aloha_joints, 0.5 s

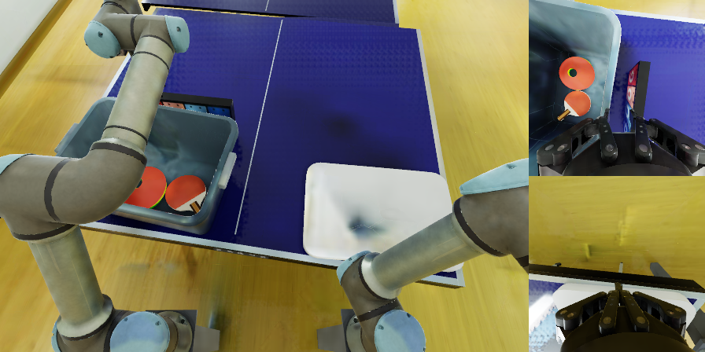R joints 20 -69 107 -112 -74 -156, 360 -687 43, 16 35 -92, -98 12 -13, 1. L joints 84 -58 51 -83 -91 89, 721 355 304, 0 -1 -100, 100 -8 0, 43. Camera -3 5 979, 50 1 -87, 0 -100 -1
[1.459, -1.021, 0.897, -1.453, -1.587, 1.556, 0.49, 0.348, -1.201, 1.868, -1.956, -1.293, -2.725, 0.01]

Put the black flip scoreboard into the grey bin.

[1.456, -1.012, 0.890, -1.456, -1.587, 1.558, 0.80, 0.348, -1.201, 1.868, -1.956, -1.293, -2.725, 0.00]
